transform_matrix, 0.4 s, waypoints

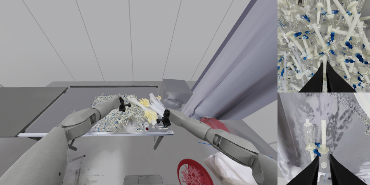R 548 -238 14, -17 -2 -99, 99 0 -17, 21. L 708 242 70, 2 -11 -99, -98 -18 0, 6. Base. Camera 156 61 877, 74 0 -67, 0 -100 0
right matrix: -0.007 0.985 -0.171 0.548 1.000 0.003 -0.021 -0.238 -0.020 -0.171 -0.985 0.014; gripper: 0.021
left matrix: 0.181 -0.983 0.017 0.708 -0.977 -0.182 -0.113 0.242 0.114 0.004 -0.993 0.070; gripper: 0.006
base: 0.000 0.000 0.000

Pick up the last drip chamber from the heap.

right matrix: -0.007 0.985 -0.171 0.548 1.000 0.003 -0.021 -0.236 -0.020 -0.171 -0.985 0.015; gripper: 0.028
left matrix: 0.178 -0.984 0.017 0.708 -0.977 -0.179 -0.115 0.239 0.117 0.004 -0.993 0.071; gripper: 0.000
